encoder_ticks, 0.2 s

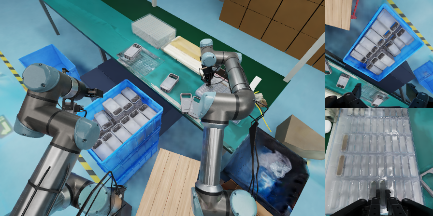R joints 87 -34 44 -86 -105 -48, 779 -282 66, -24 -24 -94, -73 68 1, 13. L joints 71 -127 112 -103 -82 -16, 373 356 420, 48 -2 -88, 2 100 -1, 88. Camera -82 48 1039, 55 0 -84, 3 -100 3
3039,1659,2545,1066,852,1500,13,2859,606,3319,877,1111,1870,88

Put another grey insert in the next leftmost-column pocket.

3039,1661,2550,1059,853,1500,12,2859,606,3319,877,1111,1870,88
